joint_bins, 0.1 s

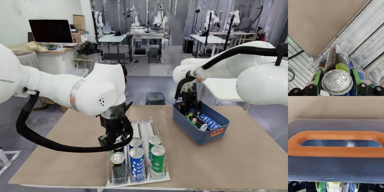R joints 15 39 1 -78 -3 97 -9, 613 -250 36, -32 -13 -94, 43 -90 -2, 59. L joints -8 -26 -34 -148 -18 124 -81, 296 132 117, -1 0 -100, 80 -61 -1, 54. Camera -152 17 590, 88 2 -47, 3 -100 0

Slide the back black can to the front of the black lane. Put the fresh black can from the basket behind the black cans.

128 128 128 128 128 128 128 61 133 131 126 131 129 129 117 45
